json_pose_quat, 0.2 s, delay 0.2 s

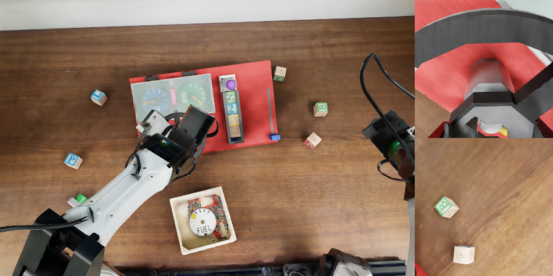R 270 -359 230, 56 -22 -80, -69 -66 -30, 88. L 332 83 103, 49 4 -87, 69 -63 36, 45. Camera 34 36 895, 36 -2 -93, -4 -100 1
{"right": {"position": [0.270, -0.359, 0.230], "rotation": [0.021, -0.856, 0.409, -0.316], "gripper": 0.088}, "left": {"position": [0.332, 0.083, 0.103], "rotation": [0.091, 0.871, 0.419, 0.239], "gripper": 0.045}}

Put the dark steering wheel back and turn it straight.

{"right": {"position": [0.270, -0.359, 0.231], "rotation": [0.021, -0.855, 0.410, -0.317]}, "left": {"position": [0.334, 0.084, 0.099], "rotation": [0.089, 0.872, 0.419, 0.237], "gripper": 0.000}}
